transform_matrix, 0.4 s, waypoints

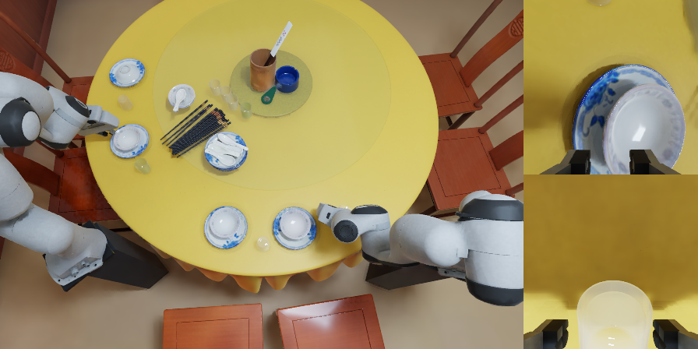R 126 -297 31, 42 -20 -88, 41 91 -1, 62. L 451 645 81, 0 -39 -92, -2 -92 39, 28. Camera -225 -5 1264, 39 2 -92, 1 -100 -1
right matrix: -0.809 0.406 0.425 0.126 0.356 0.914 -0.196 -0.297 -0.468 -0.007 -0.884 0.031; gripper: 0.062
left matrix: 1.000 -0.017 -0.002 0.451 -0.017 -0.922 -0.386 0.645 0.005 0.386 -0.923 0.081; gripper: 0.028

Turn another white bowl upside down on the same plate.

right matrix: -0.803 0.399 0.442 0.124 0.351 0.917 -0.190 -0.298 -0.481 0.002 -0.877 0.032
left matrix: 1.000 -0.018 -0.006 0.443 -0.019 -0.921 -0.390 0.643 0.002 0.390 -0.921 0.080; gripper: 0.029
